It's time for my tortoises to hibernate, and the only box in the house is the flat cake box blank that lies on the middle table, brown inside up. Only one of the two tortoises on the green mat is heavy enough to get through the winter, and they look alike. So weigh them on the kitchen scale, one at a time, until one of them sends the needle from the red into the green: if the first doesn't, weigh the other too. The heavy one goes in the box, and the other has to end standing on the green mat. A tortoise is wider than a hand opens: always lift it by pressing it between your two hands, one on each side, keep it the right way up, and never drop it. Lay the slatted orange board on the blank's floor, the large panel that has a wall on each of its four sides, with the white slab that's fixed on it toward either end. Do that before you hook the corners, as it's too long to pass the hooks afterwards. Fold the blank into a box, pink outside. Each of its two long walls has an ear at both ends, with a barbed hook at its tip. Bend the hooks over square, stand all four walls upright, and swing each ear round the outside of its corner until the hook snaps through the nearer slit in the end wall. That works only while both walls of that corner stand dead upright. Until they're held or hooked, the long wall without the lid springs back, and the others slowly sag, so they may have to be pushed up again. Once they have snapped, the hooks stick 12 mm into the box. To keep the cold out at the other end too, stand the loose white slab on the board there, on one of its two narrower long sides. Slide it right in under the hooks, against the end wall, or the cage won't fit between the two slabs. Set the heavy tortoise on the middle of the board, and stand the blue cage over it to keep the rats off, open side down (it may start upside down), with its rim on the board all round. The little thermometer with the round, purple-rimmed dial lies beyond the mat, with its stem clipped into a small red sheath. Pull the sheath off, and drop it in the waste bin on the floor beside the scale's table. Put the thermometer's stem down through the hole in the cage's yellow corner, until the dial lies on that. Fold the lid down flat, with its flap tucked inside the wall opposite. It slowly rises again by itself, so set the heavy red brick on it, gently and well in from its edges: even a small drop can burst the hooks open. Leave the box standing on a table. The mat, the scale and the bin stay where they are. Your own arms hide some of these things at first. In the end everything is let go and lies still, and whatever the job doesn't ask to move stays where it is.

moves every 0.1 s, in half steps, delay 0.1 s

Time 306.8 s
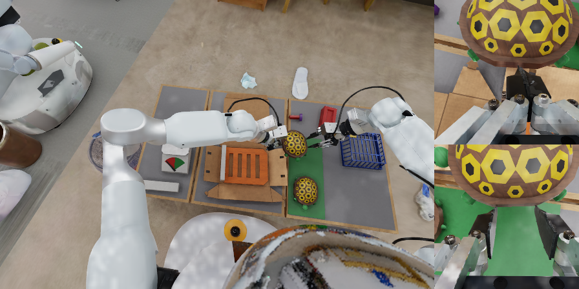C569 R595708330446584499499501600037e642619245 L567709327565576506509501400000e434623303

R383470500502494512500 L457466494501508496500e458456492
R381476500502494512500 L455472497502506498500e460452492
R379478500500494510500 L453476495500506498500
R378482498500494510500 L452478493500506498500
R376482499502494510500 L453480495500506498500
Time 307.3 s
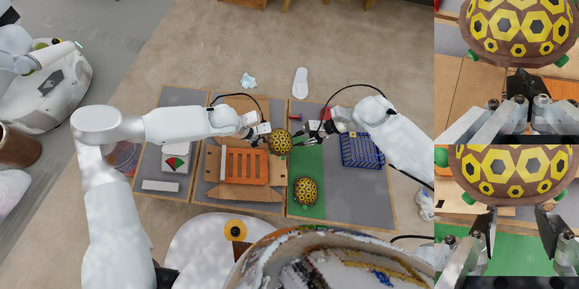C569 R578705331445583500501501600037e641619246 L550706329562578505507501400000e422615300

R380484496502494510500 L454480493499508496500
R378482496500494510500 L453480495499508496500
R378482494500494510500 L452480493500506498500e464470479
R380480494502494510500 L455480495502506498500e466470479
R379480492502496510500 L454480493502508498500
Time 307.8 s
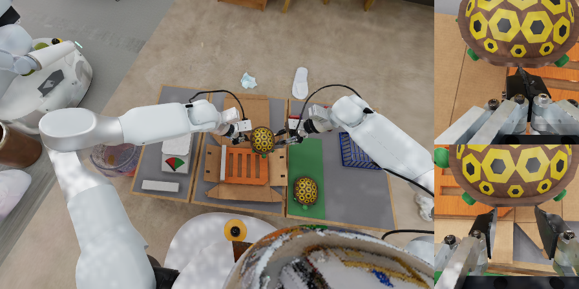C569 R559705332444583501503500600037e638621252 L532706331560580503505501400000e411609294

R379480492500496510500 L454482493500508498500
R380480494500494512500 L454480493499508496500
R380480494500494512500 L454480493499508496500
R380478494502494512500 L455482495499506496500
R380476494502494514500 L455484495499506496500
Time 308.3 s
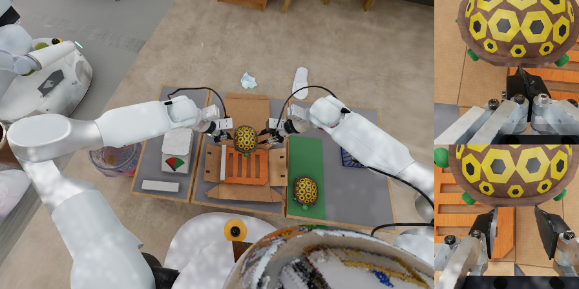C569 R541706333442582502505501600037e633625258 L513706333557582502502501400000e402605287

R379476492500496516500 L454484493499508494500
R381476492500496514500 L454484493499508494500
R381474492502496514500 L454486493499508494500
R379472492502494516500 L455486495499508496500e473508468
R381474492502494516500 L456486492499506496500e473510468
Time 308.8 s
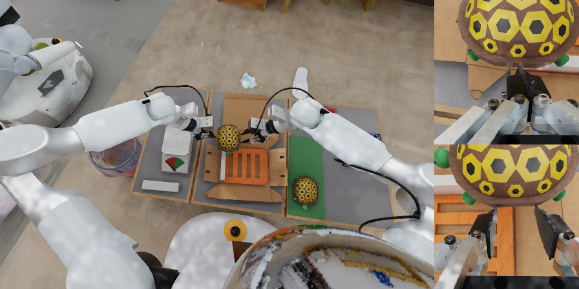C569 R522706335439579504508500600037e626629264 L495706334556583500499501400000e394603278

R383476491500496514500 L459484496499506494500
R381476492500496514500 L457484494499508494500
R381472492502496514500 L457486496499508494500
R381470492502496516500 L457486496499506494500
R381470490502496516500 L457488496499506496500
